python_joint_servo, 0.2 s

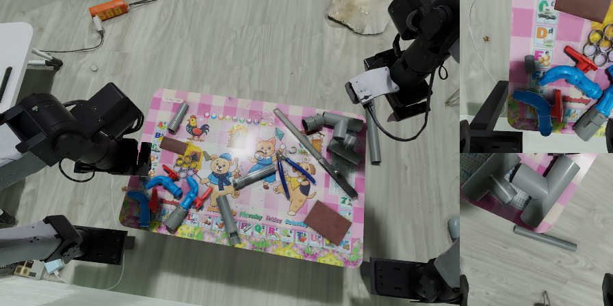R joints 20 118 115 -87 0 -95, 370 -268 155, 0 0 -100, 91 41 0, 97. L joints -39 77 66 -77 -3 -41, 179 269 147, 6 2 -100, 4 -100 -2, 97. Camera 53 2 726, 28 8 -96, 10 -99 -5
right.servo_j([0.343, 2.067, 2.006, -1.511, -0.003, -1.654])
right.gripper.move(0.097)
left.servo_j([-0.677, 1.350, 1.152, -1.343, -0.058, -0.719])
left.gripper.move(0.097)

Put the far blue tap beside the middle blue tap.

right.gripper.move(0.098)
left.servo_j([-0.660, 1.347, 1.178, -1.397, -0.011, -0.695])
left.gripper.move(0.098)
